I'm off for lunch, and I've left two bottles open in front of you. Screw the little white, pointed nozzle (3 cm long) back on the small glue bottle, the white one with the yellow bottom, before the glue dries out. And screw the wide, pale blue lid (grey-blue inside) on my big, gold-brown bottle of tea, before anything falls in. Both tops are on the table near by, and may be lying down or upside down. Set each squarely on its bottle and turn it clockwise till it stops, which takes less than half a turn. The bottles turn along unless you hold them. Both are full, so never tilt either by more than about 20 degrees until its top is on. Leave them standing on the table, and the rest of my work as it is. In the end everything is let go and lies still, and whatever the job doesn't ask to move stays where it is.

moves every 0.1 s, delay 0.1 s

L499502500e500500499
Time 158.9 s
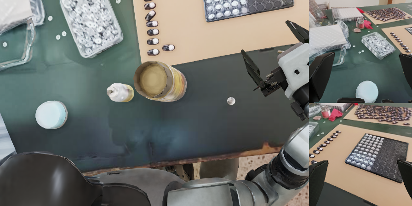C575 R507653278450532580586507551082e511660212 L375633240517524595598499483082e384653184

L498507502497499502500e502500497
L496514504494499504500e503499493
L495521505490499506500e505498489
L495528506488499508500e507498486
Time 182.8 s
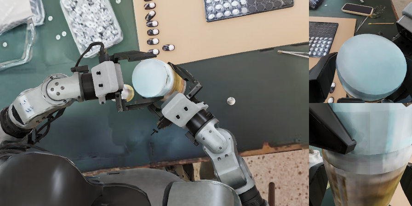C575 R455664262430514570571503570074e508655190 L462650263590540515516501401072e384641236

R499499499501479501490 L500503497499516502490
R499499498500478501490 L500503497499516501490
R498499497500477502490 L500503496499517501490
R498499497499477501490 L499503495499517501490
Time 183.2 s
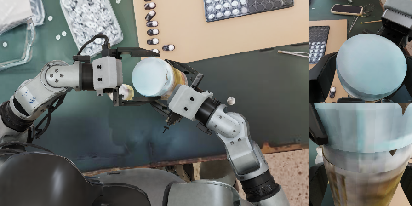C575 R456664262416514552553502585074e513655198 L462650263592540500500501400072e385640238

R498499496499476501490 L499503495498517501490
R498499495499476501490 L499503494498518501490
R499499494499476502490 L499503494498518501490
R499499493499476502490 L499503493498518501490
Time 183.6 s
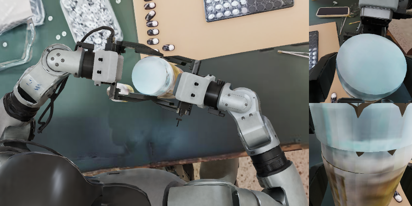C575 R456664262405514528528502596074e517655209 L462650263590540483481502402072e388638241

R499499494499475502490 L498503494498518501490
R498499493499475501490 L498502494498518501490
R499499493499475501490 L498503494498518501490
R500499493500475501460 L498503494498518501490
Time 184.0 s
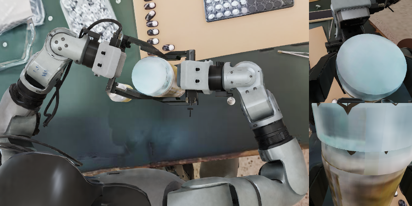C575 R457663262401513500501503600070e516655220 L462650262585541466462502407073e392637244

R501500493500475501460 L498502494499518501490
R500500493500474500460 L497503493499519502490
R500500493500482500460e496492523 L497503493499514502490
R499500493501489500490e500493512 L497503494498509502490
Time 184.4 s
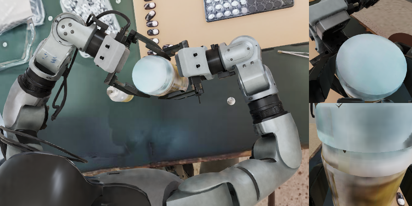C575 R457663262404513475476504597070e514654230 L461650262578541453447502415073e397636247

R499500493501494501490 L498503493498505501490
R499499494501495501490 L498503494498504502490
R499499494501495500490 L498502494499504501490e499497501
R499499494501495500490 L497502494499504501490
